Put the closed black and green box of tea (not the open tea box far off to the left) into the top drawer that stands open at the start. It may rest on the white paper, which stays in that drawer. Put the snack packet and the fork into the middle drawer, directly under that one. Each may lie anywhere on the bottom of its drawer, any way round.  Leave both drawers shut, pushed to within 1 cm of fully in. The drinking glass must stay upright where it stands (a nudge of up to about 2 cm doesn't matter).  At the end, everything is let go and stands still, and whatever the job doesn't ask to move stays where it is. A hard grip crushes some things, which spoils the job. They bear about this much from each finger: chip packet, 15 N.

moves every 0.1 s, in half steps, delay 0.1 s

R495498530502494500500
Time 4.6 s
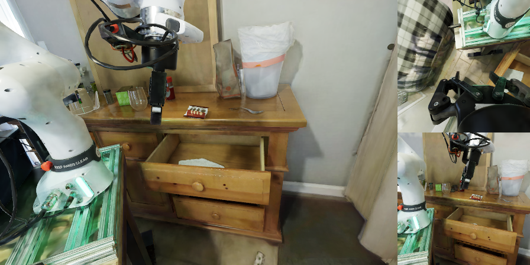C528 R471547348478594474477521595087e373443364

R492496559502488500500
R490496563504488500500
R484492579504488500500
R479490584504488498500
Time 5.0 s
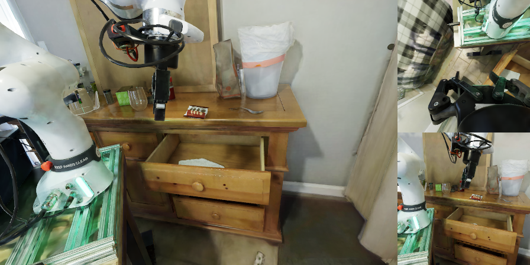C528 R472548354479594474471520594087e373443363

R476488594506486499500
R476488574504490498500
R474490574504490498500
R474490578504490498500
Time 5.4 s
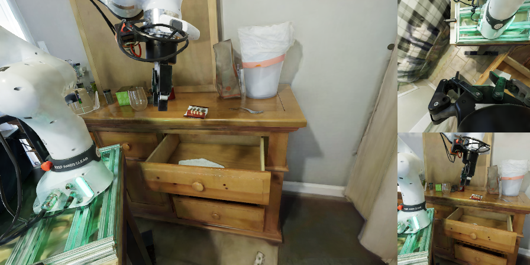C528 R470547367481595474463518591087e372444361

R471490590506488501500
R475490572504492500500
R472490574504490500500
R472490578504490500500
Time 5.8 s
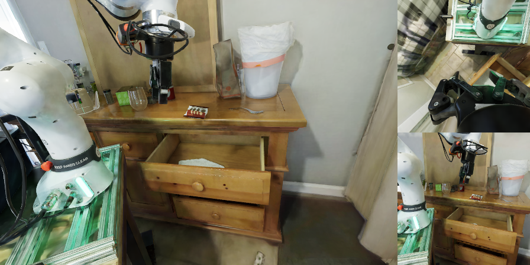C528 R468546378483595475457516589087e371444360

R471488590504488500500
R477488572504492500500
R476486574504490500500
R474486578504490500500
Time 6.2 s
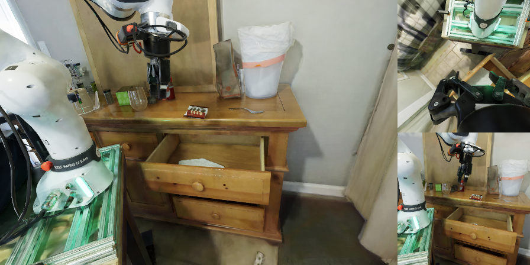C528 R465546389485596476450514586087e371445358

R473486592504488500500
R476486574504490500500
R476488576504490500500
R476490582504490502500
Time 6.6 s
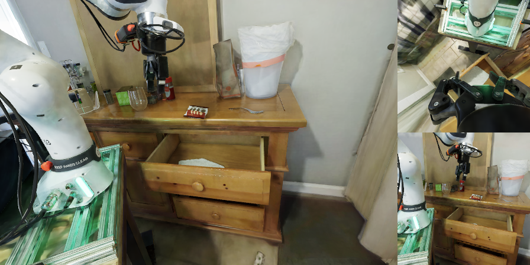C528 R461546400488596477444513582087e371445357

R472492594506488503500
R478494578504490502500
R478496580504490500500
R475496584504490500500
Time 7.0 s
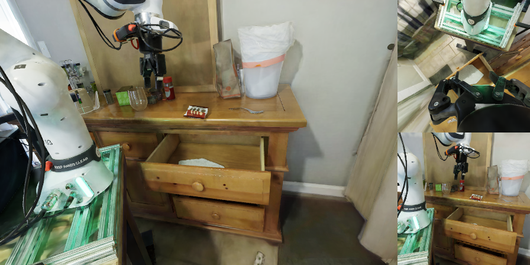C528 R457545412489597477437511577087e374444357

R472496598506488501500
R478496580506490501500
R476496582506490501500
R473498586506490501500
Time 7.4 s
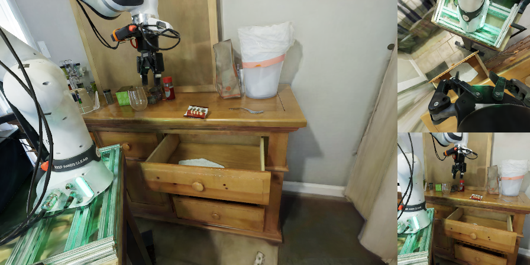C528 R453545422491597478432510572087e376443358

R466498597506488501500
R472498580506490501500
R470500581506490503500
R467500585506488503500
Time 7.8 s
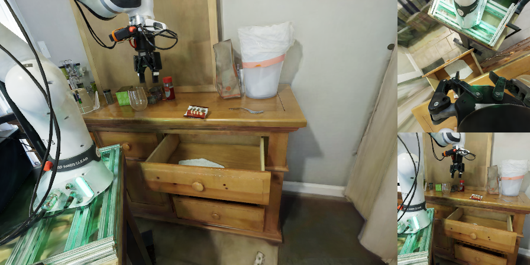C528 R449545432493598480426508567087e379442360

R462500597506486503500
R470500581506490501500
R466500583506490501500
R463500585506490503500
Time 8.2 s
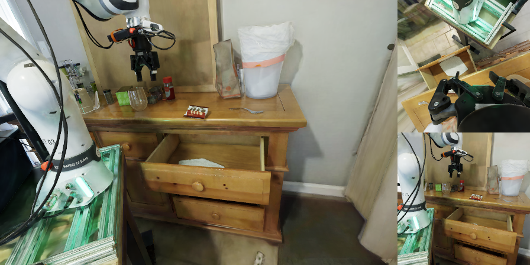C528 R444545443494598481421507561087e383440362

R454500594506488503500
R464500579506492503500
R460500580506490503500
R457502584506490503500
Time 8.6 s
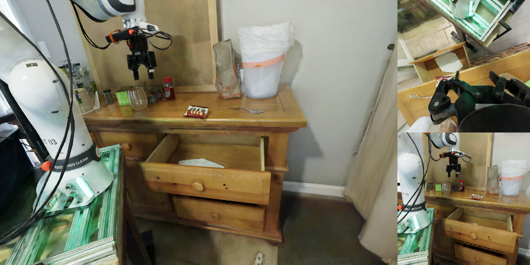C528 R438545453496598482417506555087e386440366

R451502592506488503500
R458500576506492503500
R456502578506490503500
R456502582506488503500
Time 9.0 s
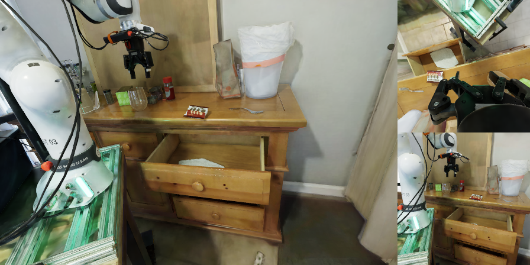C528 R431546464497599484413505548087e390439371

R449502589506486503500
R458502574504490502500
R458502574504490500500
R458504578504488500500
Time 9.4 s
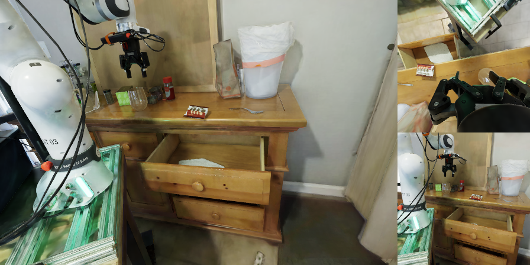C528 R424546474496599487409502542087e394439375

R453504586506486499500
R463502571504490498500
R462504575504488498500
R460504578504488498500
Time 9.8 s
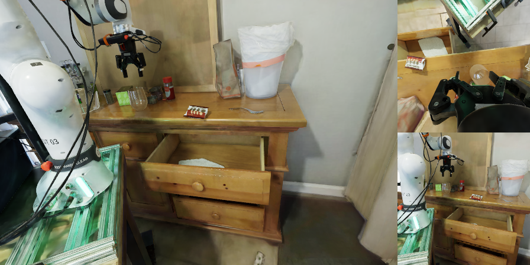C528 R418547483496599489407501536087e397439380

R455504588504486496500
R448504593504484498500
R444506597504484498500
R451506592506486501500
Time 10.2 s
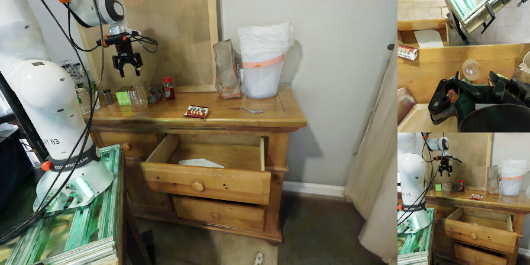C528 R409548494499600490404501527087e403441388

R451506592506486501500
R450506593506486501500
R455504586504488498500
R451504588504486500500
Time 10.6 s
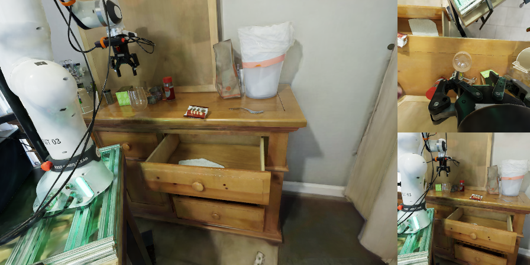C528 R403549504499600493402501520087e407443395

R449504589504486500500
R456504578504488500500
R454504580504488500500
R452506582502486498500
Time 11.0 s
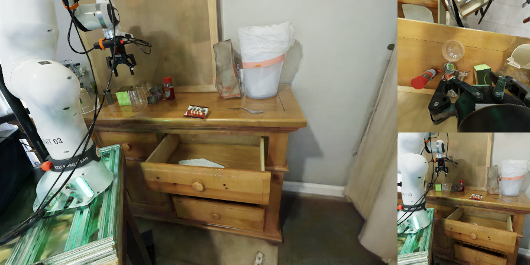C528 R395550515499600496401500512087e411447404

R459504572502490498500
R461514568502490498500
R468522561502490498500
R474526556500490498500
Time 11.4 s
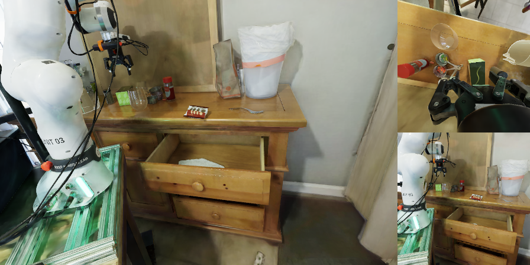C528 R388551524499600498400499504087e413452412

R481522548500492498500
R488522541500494498500
R495522534500494498500
R499520528500496496500
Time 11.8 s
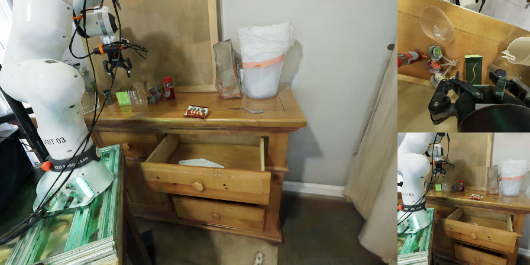C528 R383556530498600499400498499087e414457419

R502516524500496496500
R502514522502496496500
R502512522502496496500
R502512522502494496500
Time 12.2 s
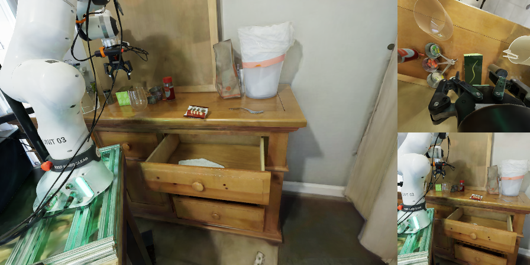C528 R382559532498600498400498497087e415459422

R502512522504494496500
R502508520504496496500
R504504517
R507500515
